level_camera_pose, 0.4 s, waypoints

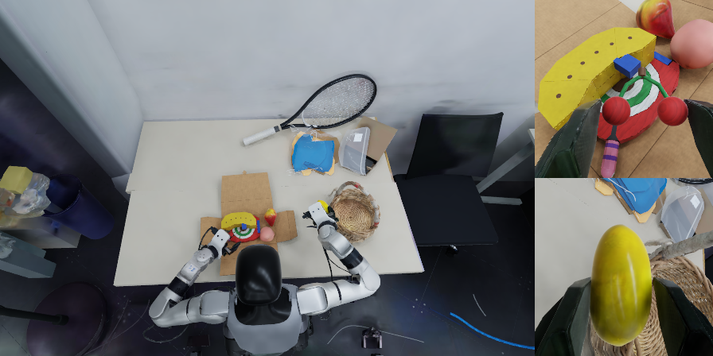R 203 1022 454, 8 54 83, 83 -51 25, 39. L -138 1094 376, 58 49 66, 73 5 -68, 57. Camera 1174, -1 86 50, 100 1 0
R551756363508554583583449525039 L465773344558549566573505432057

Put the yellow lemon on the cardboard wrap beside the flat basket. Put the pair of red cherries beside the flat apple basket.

R537758362492552585574447540026 L470776345552562559574501433040
